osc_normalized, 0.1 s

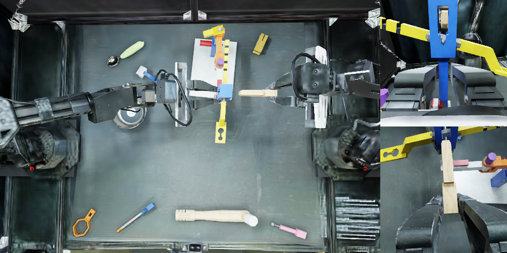R 116 -168 296, 6 72 -69, 100 -3 6, 13. L 125 -64 238, -1 -100 1, -100 1 -8, 12. Camera 1 -7 855, 8 2 -100, 0 -100 -2

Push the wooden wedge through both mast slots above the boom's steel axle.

[0.002, 0.021, -0.001, 0.000, 0.000, 0.000, 1.00, 0.000, 0.000, 0.000, 0.000, 0.000, 0.000, 1.00]
